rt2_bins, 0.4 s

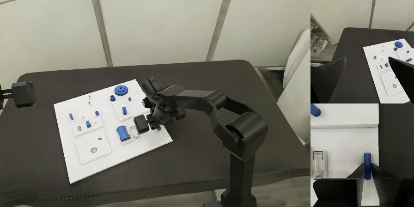R 374 -82 25, 33 9 -94, 27 -96 0, 12. L 350 336 278, 76 0 -65, 1 -100 1, 86. Camera -119 0 707, 66 -10 -75, -15 -99 0

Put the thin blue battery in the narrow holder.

0 127 128 136 128 129 128 229 128 128 128 128 128 128 0
